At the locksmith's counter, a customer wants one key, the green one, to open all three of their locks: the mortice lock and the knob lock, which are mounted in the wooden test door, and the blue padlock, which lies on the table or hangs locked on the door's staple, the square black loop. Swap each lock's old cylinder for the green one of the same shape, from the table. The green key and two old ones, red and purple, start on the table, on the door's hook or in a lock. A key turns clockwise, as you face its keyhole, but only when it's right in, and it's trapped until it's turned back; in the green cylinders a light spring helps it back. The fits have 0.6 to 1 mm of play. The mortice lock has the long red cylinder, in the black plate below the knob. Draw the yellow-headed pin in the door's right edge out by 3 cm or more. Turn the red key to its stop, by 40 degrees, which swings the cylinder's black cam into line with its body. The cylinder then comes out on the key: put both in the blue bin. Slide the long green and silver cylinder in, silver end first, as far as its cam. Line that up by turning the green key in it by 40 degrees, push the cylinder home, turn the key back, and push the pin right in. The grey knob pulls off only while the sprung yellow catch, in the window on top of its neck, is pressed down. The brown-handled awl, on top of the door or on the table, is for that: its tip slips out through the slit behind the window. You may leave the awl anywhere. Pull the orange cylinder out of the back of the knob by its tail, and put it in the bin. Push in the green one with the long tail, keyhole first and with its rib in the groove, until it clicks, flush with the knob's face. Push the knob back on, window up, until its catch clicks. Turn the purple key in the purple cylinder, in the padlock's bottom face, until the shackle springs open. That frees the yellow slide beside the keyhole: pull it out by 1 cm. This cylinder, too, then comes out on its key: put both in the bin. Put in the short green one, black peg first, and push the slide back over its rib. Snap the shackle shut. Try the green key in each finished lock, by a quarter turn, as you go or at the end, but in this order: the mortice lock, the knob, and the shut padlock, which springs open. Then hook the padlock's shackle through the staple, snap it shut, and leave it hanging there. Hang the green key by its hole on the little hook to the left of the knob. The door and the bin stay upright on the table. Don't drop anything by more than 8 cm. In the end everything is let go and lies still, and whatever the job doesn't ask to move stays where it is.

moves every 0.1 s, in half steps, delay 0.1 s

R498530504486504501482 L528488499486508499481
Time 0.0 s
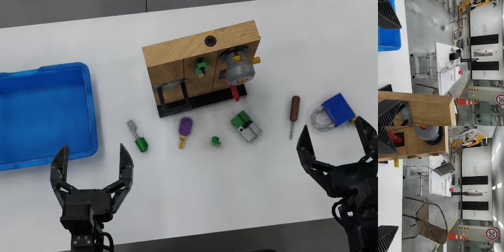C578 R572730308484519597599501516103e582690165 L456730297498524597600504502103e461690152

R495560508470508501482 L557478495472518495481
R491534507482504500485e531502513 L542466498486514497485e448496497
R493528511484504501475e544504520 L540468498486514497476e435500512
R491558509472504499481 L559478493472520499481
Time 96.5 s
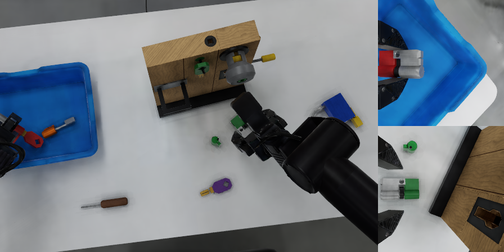C578 R539781312484590540577486562066e597687231 L393779312482589541563478575044e409668218

L500510496498500500517
L500506496498500500517
L498502498498500500515
L498502498500500500506
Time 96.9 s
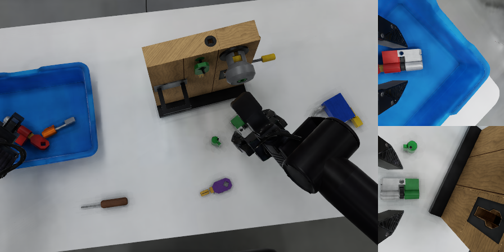C578 R539781312484590540577486562066e597687231 L393781311482589541563479575056e410668218

hold
L501504494
L501504494
hold
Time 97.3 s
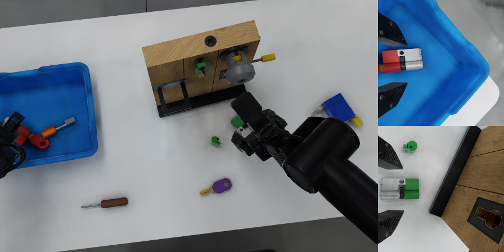C578 R539781312484590540577486562066e597687231 L393781311482589541563479575059e410668218

hold
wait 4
R497518506 L503470492
R495534512502498502500 L507442487
R493534511 L503440488
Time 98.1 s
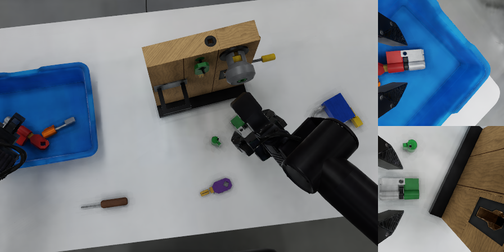C578 R538783313484590540577486562066e596688232 L394777310482590541563479575059e407667216

R497526512 L499440490
R493522513 L501432490
R493520513502498502500 L499428494
R495516512 L498428496
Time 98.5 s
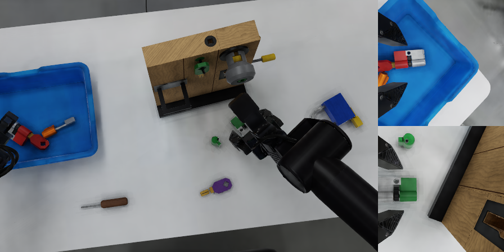C578 R537789315483590540577487563066e593688233 L395764308482590541563479575059e400660209

R499514510 L498426498
R495512510 L498422500
R495506508 L498448504
R497500506 L497478506
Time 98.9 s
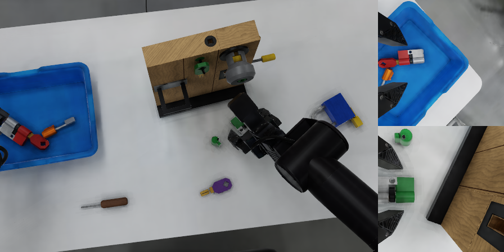C578 R537792316482590540576487563066e591688234 L395751306482590540563479575059e395653205

R497496506 L502496502
R496496504500500500460 L502496502
R498498504500500500460 L500496502
R498498504500500500460 Le502508496
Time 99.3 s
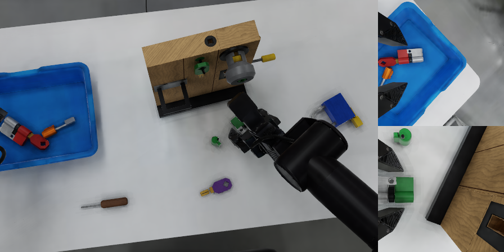C578 R537792316482590540576487563051e591688234 L395750306482589541563479575059e394652205

R500500502500500500460 Le502508496
R500500500500500500460 L502506498
R500500500500500500460 L500504498
R505480488 L525502488506514501500
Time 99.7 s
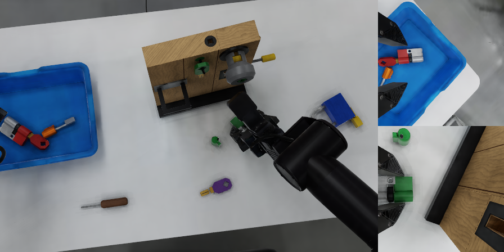C578 R537792316482590540576487563044e591688234 L395750306482590541563479575059e394653204

R510460477 L552506477510528501500
R510470483 L541512472504520500500
R508468475498502502490 L541512470506520501500
R508456459496506502490 L555508471512530499500
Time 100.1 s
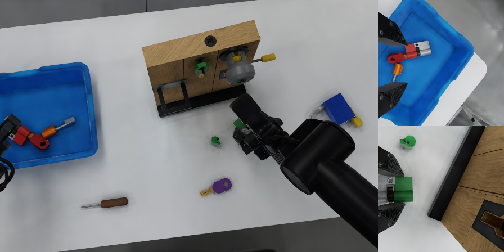C578 R538786313482590540576487563044e596688232 L403750304488587548573475564059e393651200

R507466472 L543514470504522498500
R490482475491510507490 L539514469506520501500
R483484468485518511490 L557508471512528501500
R482486480489512507490 L543514468504520500500
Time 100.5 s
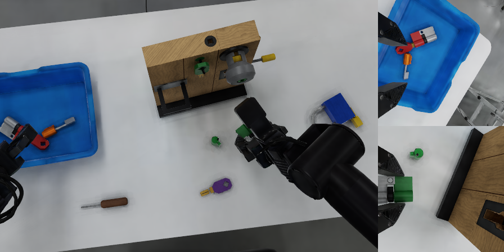C578 R538780307482591537581492559044e598689228 L412751300497582557583470547059e392649196

R478492482487514509490 L541512470506520501506
R470492475483522512490 L557508471512528501506
R478494482487518509490 L545514470506520501500
R478498480485518509490 L543512472508518503500
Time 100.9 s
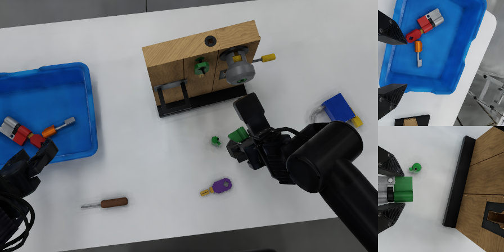C578 R533778303480593530587503549044e593691226 L422753294507579561590468531064e391648193

R472496473481522510490 L555508471514526503500
R474496482487516509490 L545514468508518501500
R476496482485518509490 L541514470508518501500
R472496473479524510490e476504502 L557508469516526503500
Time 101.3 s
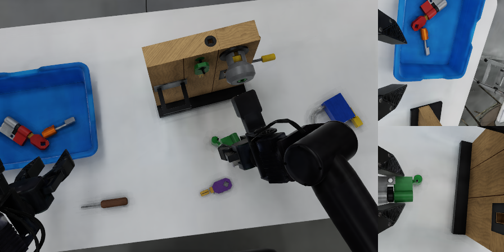C578 R529777299479595523592512537044e587693224 L431754290514573566594468515065e391649191

R474496480485516509490e493498505 L545512472510518503500
R485498489488516505490 L547516468508518501500
R472494479483524507490 L559508471518524504500
R474496482485518507490 L543514472510516503500
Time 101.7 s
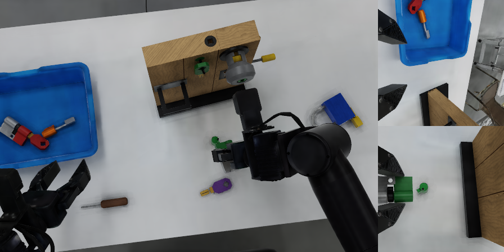C578 R524776295477596515596520521044e582694225 L441754285523566571595470496065e392652189

R474498478483516507490e492500503 L545516468510516501500
R472494475479524506490e490500503 L555510471518524504500e514532481
R483498484488516503490 L543516470510516503500
R476496482486516505490 L539516471512514503500
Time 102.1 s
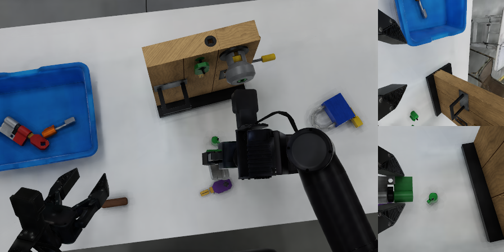C578 R518775290474596507597525505044e577694224 L451756280533559574594474479065e394657187

R470496475480524504490 L553512469520520506500
R472496481486518505490e496500500 L541516472512514503500
R476496480486518503490e506500501 L541514472512514503500
R482500474480520498490 L553508471522520506500
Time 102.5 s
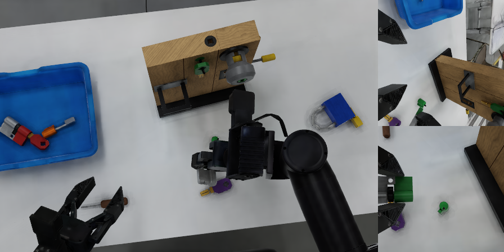C578 R513774287472596500595528488044e573695223 L460758275540552576592480466065e397662185

R474496478486514503490 L543514472514514503500
R472496479486516503490 L543516474514512503500
R472496475480524500490e500500500 L555510471522518506500
R476498478486516501490 L543514474514512503500
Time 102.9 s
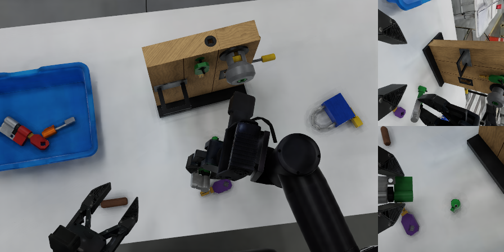C578 R508773283471595492592526472044e570695222 L470758270548542577587489452065e401668184

R480500478486514497490 L538514475516510503500
R474496476480522498490 L549512474522514506500
R472494477484514501490 L540514476514510503500
R480498482486512499490 L534512481512510503500
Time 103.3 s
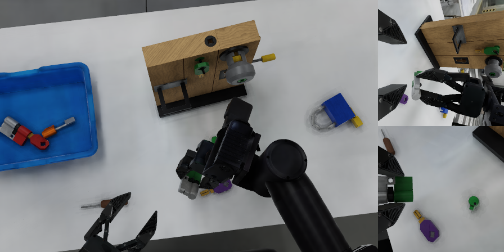C578 R503772278471594485588520457044e569695222 L479760265555533577582498443065e407675184

R481496486488514497490e503498508 L532510481514510505500
R481496484488512497490 L532510483514508503500
R487496487490508499490 L525508486512508503500
R489496493494506501490 L515508491506504503500
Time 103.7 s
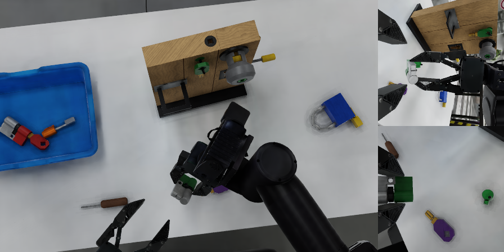C578 R500772275471593479584514447044e569695223 L486761261560527575577506436065e412680184

R489498493494506499490e511498511 L504504498e507506489
R485496491492508499490e513496513
R491498491494508497490 L498504500
R489496491492508497490
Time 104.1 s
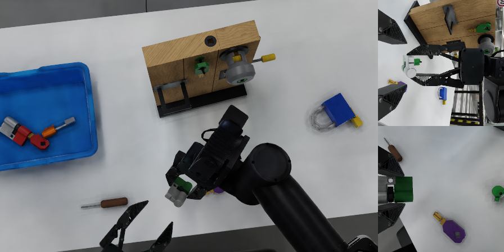C578 R498771274469592476580511442044e570694224 L487761261561526575576508436065e413681183

R487496489492508499490e505496511
R485496489492508501490e513496515
hold
hold
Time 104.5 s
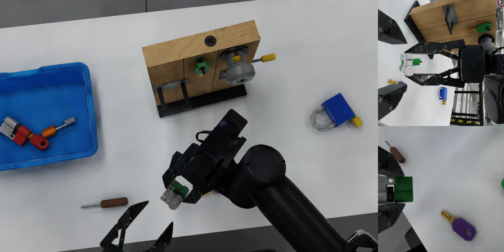C578 R495771271469591473577508437044e570694225 L487762261561526575576508436065e414682183

hold
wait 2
L516506518502498500500
L533510537504496500500
L534504541
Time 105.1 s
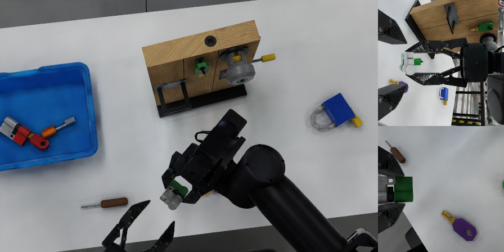C578 R495771271469591472577507437044e571694226 L489763262560526576577508436065e415683183

Re522492522 L523502536
Re522492522 L510502521
R508504503 L503498510
L500498504502500500460
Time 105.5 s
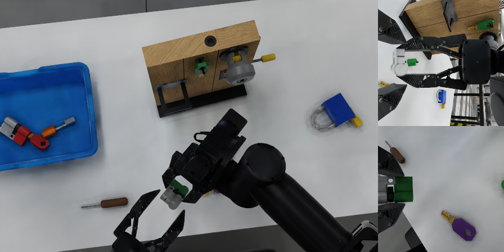C578 R495770272469591473577508437044e573693228 L494764267559525577577509437065e419686186

R499502494 L498498504502500500460
R500502496 L498498504500500500460
L502496502500500498460
L502496504502500498460
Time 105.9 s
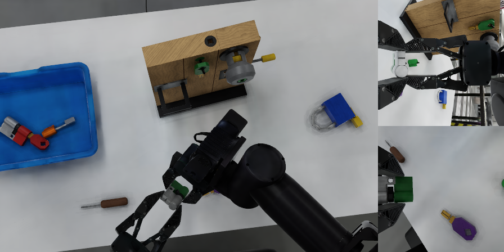C578 R495771271469591472577507437044e573693228 L493765267559525577577509437044e419686186

L502496504502500498460
R498500500500500500520 L502496502
R498500498500500500520
R498500498498500500517
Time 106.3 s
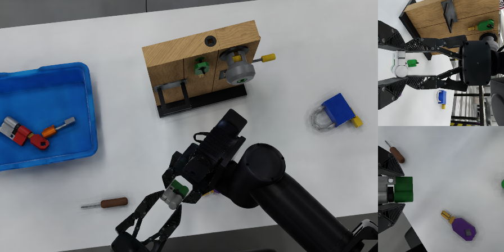C578 R495771271469591473577508437049e573693228 L493764268559524577577509437044e420686186

R502500500500500500508
hold
hold
R504504500
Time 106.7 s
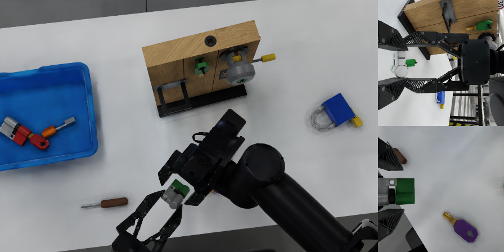C578 R495770271468591473577508437062e573693228 L493764268559524577577509437044e420686186

hold
R507482507
R513462511
R515454515
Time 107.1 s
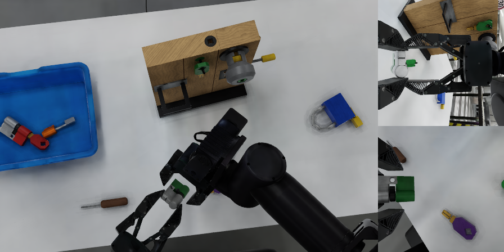C578 R496768272469591472578507437062e575693228 L493764268559524577577509437044e420686186

R515456513e534488523
R513464507511494507496e559490515
R518472506527484511500
R517476493531482515492
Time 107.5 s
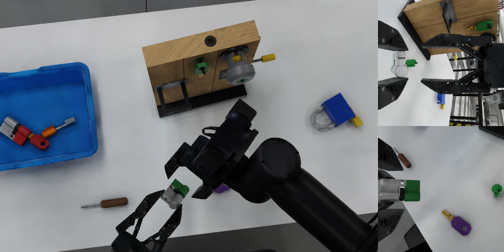C578 R499760275466591477579514440061e583691230 L493764268559524577577509437044e420686186

R517478488529482515494
R517478488529482515491e576484487 L504492504487504493490
R515476491529482515493e575480489 L509482509471510485490
R521478490529482511491 L509470513469512483490
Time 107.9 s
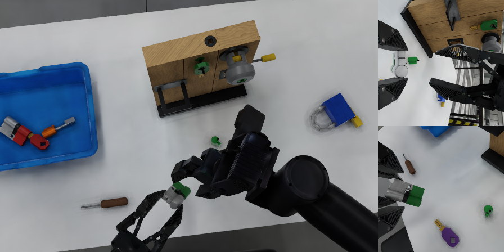C578 R501755274457590493582536455052e597690225 L494764268562528573576501435044e418684186

R517476489531482513493 L507466513471510483490
R517478486531482513494 L509468511471510485490
R519476488529484511500 L509468511471510485490
R517476489529484509500 L509466515471510483490
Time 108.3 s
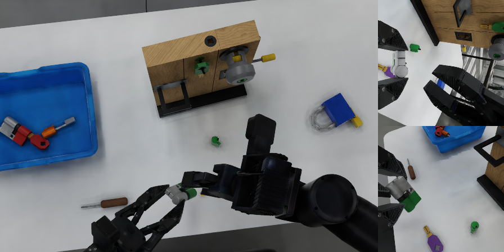C578 R505749273449586508582551476044e609686221 L496759270571536561570476433044e409677189

R517476491531484509500 L509470515469510485490
R517476489531484509500 L508468519469510487490
R519476488532484507500 L508464521469510485490
R517476488532486505500 L508464521471508487490e488482523
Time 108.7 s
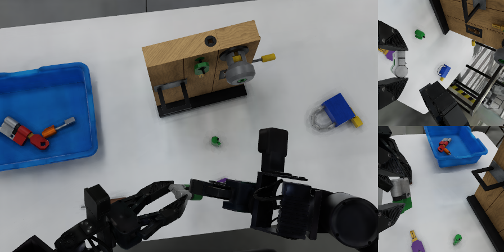C578 R508744272442578522580560500043e619681216 L498754271579541546561452437044e404672194

R517478488532486505500 L508466521471508489490e492486523
R515476487532486507500 L508466519469508489490
R517478488532486505500 L508466521469510489490
R517480486532488503500 L510464521469510489490
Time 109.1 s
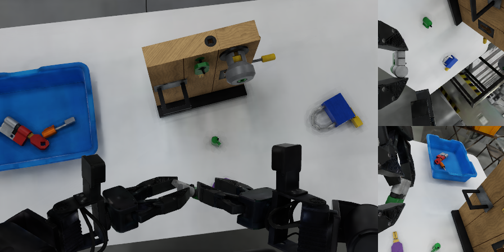C578 R511738272435568535576560524043e627675211 L500749273585543530553432449044e403669200

R515480485532490503500 L508466523469508491490
R516480483532490503500 L508466523468508493490
R515478485534490503500 L510466523468508495490
R515480485532490501500 L510466525468508495490
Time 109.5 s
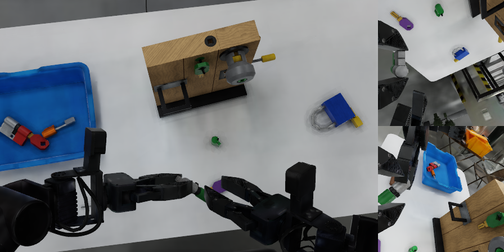C578 R514732271431556546572552545043e633670207 L502744274589543513545418465044e405667210

R516482483532490501500 L510466525468508495490
R515480485534490501500e513486469 L510468525466508495490
R517484486532492501500e509490471 L512468521466510495490
R513494493516496501500 L512470521470508497490
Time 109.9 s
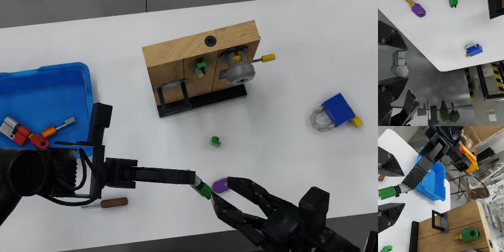C578 R517727269426541554568539563043e636666202 L503738277591541496540410486044e411666222

R507504495 L510474519474508498490
L509480515480506500490
L507488513490502501490
L505490509490504499490
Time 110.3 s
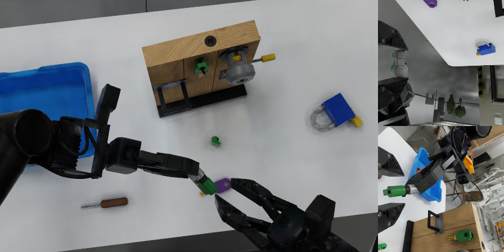C578 R518726269426539555567536565043e637665201 L505734279591538485539408500044e419665234

L504488502484506499490
L507484509482504498490
L507484511482504498490
L503490506490504501490
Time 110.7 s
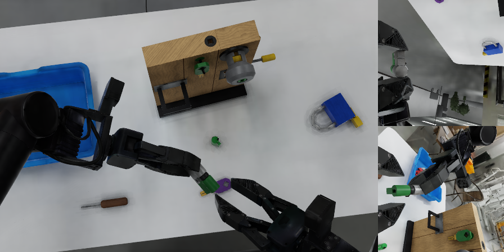C578 R518726269426539555567536565043e637665201 L506731280591535478538408510044e425663240

L504494504
hold
hold
hold
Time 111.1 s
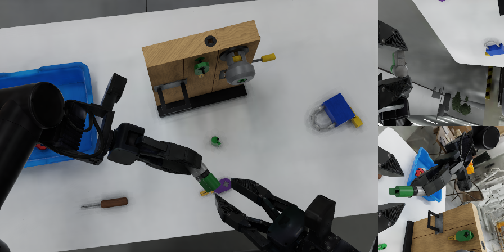C578 R518726269426539555567536565043e636666201 L506730281591535476538408511044e429662243

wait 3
R483516512
R466530525
R465524529500502502500
R474512526
R487506515
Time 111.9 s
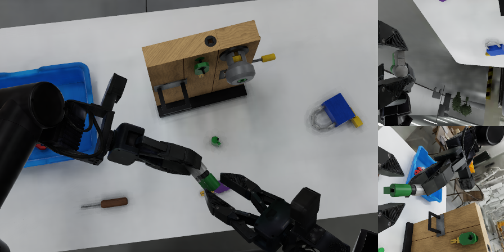C578 R513731272426539555567537564043e632672201 L506730281591535476538408511044e429662243

R495502506
R498502502500500498460
R498502502500500498460
R498498502500500500467
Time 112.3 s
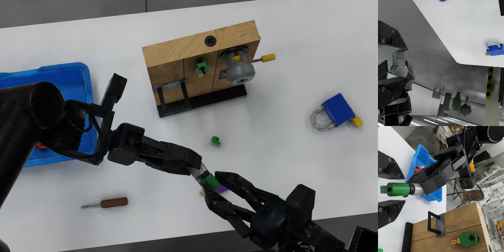C578 R512731273426539555567537564028e631674201 L506730281591535476538408511044e429662243

R500498502500500500479
R500498502502500500479
R500500502500500500479
L500500500500500500519
L500500498500500500519
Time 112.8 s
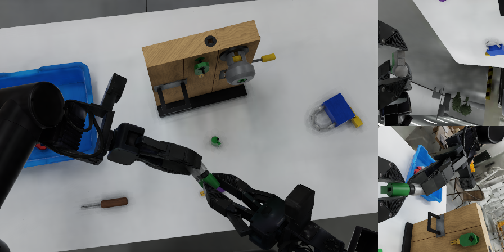C578 R512731273426539555567537564022e630674201 L506730281591535476538408511044e429662243

L500500498500500500517
L500500500500500500507
hold
hold
